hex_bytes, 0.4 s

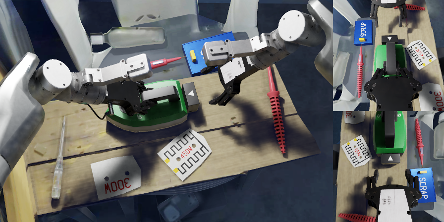R 102 985 403, -63 77 -14, -22 -1 97, 70. L -39 968 367, 71 68 16, 22 -1 -97, 22. Camera 1119, 0 95 33, 100 0 0

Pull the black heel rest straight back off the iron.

8077F989D8008037FD000800800800800800800FFF
